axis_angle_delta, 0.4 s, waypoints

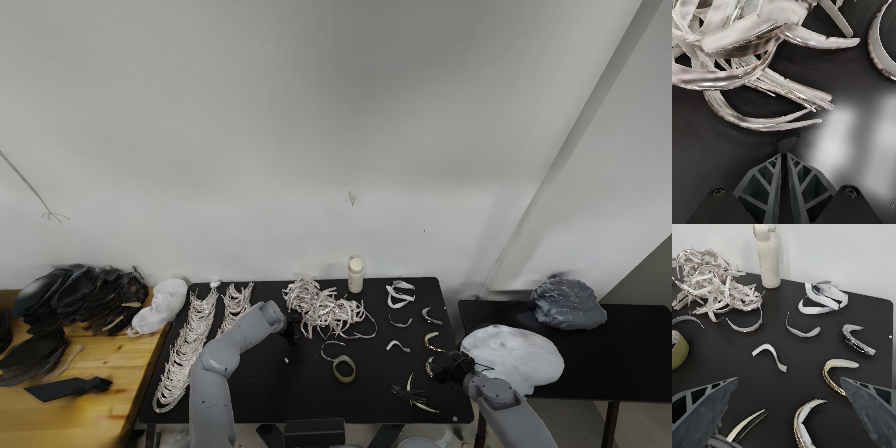R 349 -393 187, 74 32 -60, 38 -92 -2, 78. L 537 120 12, 15 -35 -93, -92 -38 0, 5. Camera -71 -44 1277, 71 -2 -71, -5 -100 -2

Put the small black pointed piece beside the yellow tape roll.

left position: -0.1 0.0 6.1; rotation: 0.14 0.94 0.32 0.3; gripper: 0.0
